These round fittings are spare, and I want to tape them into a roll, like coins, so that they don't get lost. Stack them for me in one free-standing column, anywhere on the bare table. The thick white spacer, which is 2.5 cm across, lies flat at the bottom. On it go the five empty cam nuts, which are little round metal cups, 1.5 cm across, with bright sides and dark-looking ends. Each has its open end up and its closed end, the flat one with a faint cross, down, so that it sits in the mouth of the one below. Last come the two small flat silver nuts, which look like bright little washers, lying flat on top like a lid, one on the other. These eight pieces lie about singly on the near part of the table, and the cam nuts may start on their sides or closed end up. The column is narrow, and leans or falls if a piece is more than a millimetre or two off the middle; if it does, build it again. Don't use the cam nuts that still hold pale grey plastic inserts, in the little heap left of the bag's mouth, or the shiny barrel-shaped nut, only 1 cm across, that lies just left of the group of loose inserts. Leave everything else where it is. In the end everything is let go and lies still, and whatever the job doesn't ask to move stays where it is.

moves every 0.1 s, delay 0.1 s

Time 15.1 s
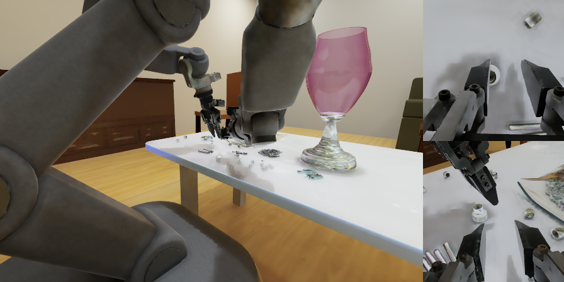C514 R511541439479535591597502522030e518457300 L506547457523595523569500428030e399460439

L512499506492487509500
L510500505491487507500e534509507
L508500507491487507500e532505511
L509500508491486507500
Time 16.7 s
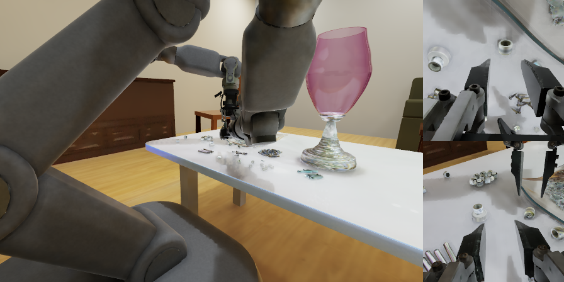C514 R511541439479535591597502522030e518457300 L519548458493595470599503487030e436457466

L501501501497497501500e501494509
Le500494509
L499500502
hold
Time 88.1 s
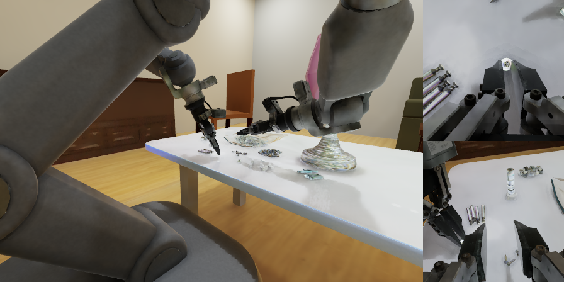C514 R523534418436535568573502568028e539453303 L506552418541590512524502403010e415451470

L496476525500508499500
L495477523500509500500
L496476525500510499500
L495477528500509499500
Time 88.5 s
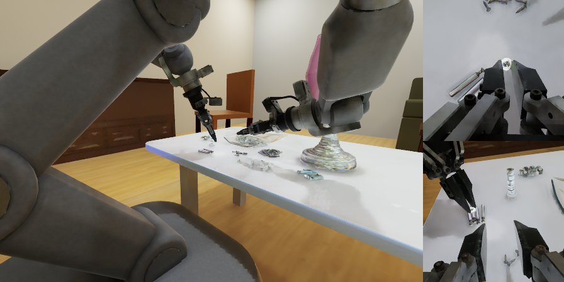C514 R523534418436535568573502568028e539453303 L504543428543590506511501401010e410441481

R496499504 L494482529500510500500
R492498508 L494486531500512499500e493462525
R489497511 L493489534501511499500e493462522
R482497517e489508507 L491495535501511500500
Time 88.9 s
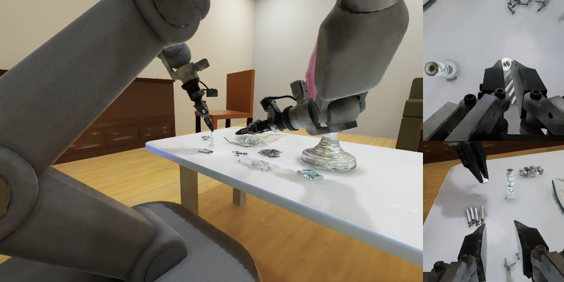C514 R521534420436535568574503568028e538454304 L502537440544590499495501400010e406426490

R477498523 L491500534501512500500
R476495525 L491503536501510500500
R479500521 L493503527501507501500
R482504518 L496503518501504501500
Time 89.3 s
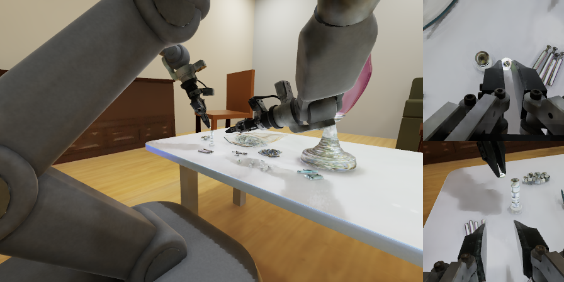C514 R513534427436535568574503568028e534457307 L499536452543590492479501402011e402415495

R485505516 L498502510500503500500
R488505513 L497502509500503500500
R491504510 L497501508
R494502506 L498501506
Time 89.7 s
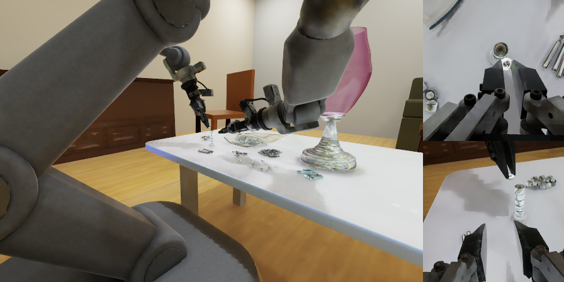C514 R508536433436535568573503568028e532459311 L498537456542590490475501403011e402412496

R496502505 L499501502e505495504
R496503506 Le506495505
R495503506
R495502506
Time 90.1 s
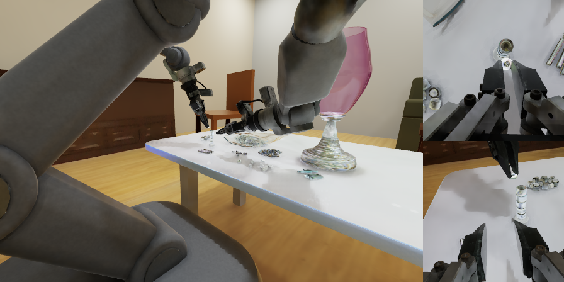C514 R506537435436535568573503568028e531461313 L497537458542590490474501403011e403411497

R495502506
R496502505
R497501503
hold
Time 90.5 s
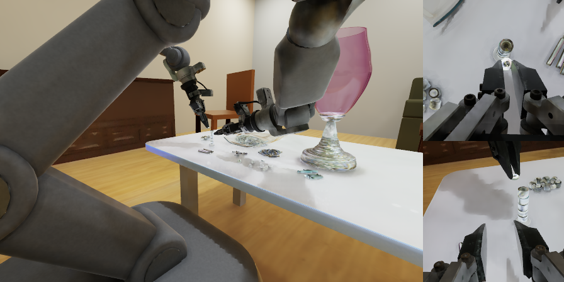C514 R504538437436535568573503568028e530461314 L497537457542590490474501403011e403411497

hold
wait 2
L504500499
L508501498
L507500499
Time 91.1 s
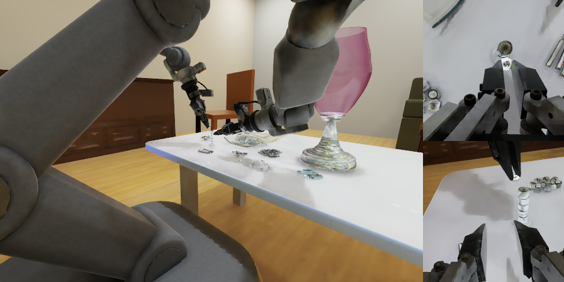C514 R504538437436535568574503568028e530461315 L498537457542590490474501403011e404411497

L506500500
L506500500
L508500499
L505500500
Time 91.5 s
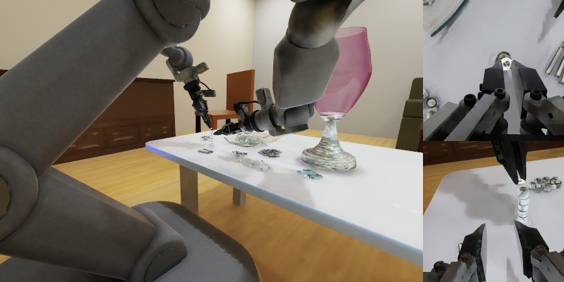C514 R504538437436535568573503568028e530461315 L501537456542590490474501403011e406413498

L502501501e507497504
Le507496504
L500502501
L500503500
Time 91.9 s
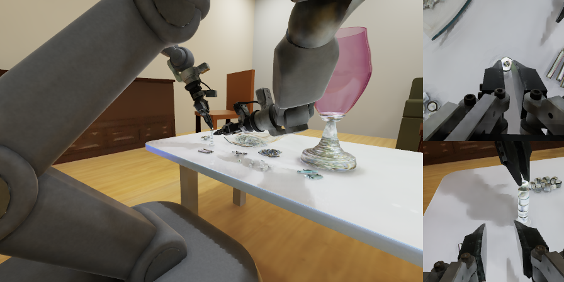C514 R504538437436535568573503568028e530461315 L502538456542590490474501403011e408412498

L500503500
L499503500
L499502499
L499502499
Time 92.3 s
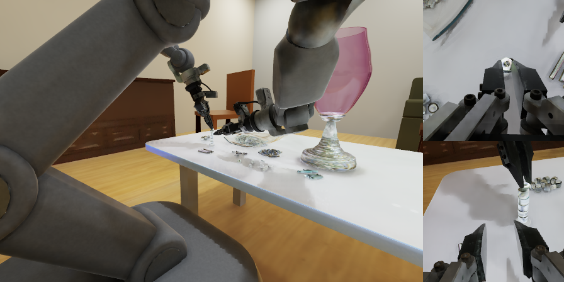C514 R504538437436535568573503568028e530461315 L502538457543590490474501403011e409413499

L499501499
hold
L499501499
L499501499
L499500499
hold
hold
hold
L499500499
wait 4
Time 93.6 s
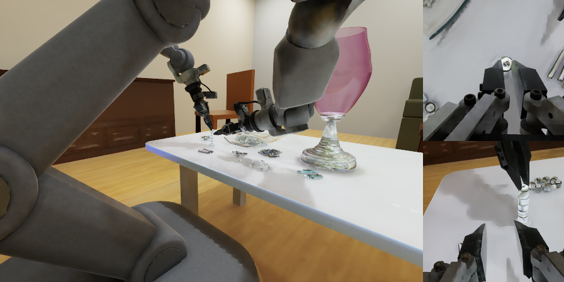C514 R504538437436535568573503568028e530461315 L502539456542590490474501403011e409413498

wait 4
L500500500500500500514
L500500500500500500514
L500500500500500500511
hold
